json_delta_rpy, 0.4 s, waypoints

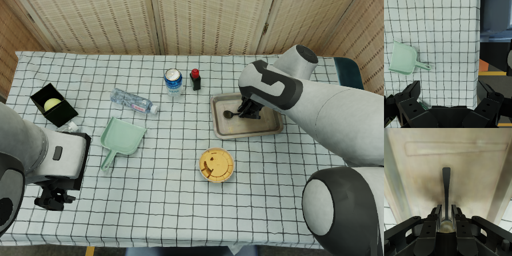R 661 -171 27, -5 34 -94, -99 -16 -1, 16. L 337 246 315, 2 -1 -100, -100 0 -2, 85. Camera 233 -17 858, 39 3 -92, 6 -100 -1

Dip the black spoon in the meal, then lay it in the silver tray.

{"right": {"position": {"x": -1.0, "y": -1.1, "z": 21.9}, "rotation": {"roll": 0.0, "pitch": 0.2, "yaw": 0.0}, "grip": 0.60}, "left": {"position": {"x": -0.1, "y": 0.0, "z": -0.1}}}
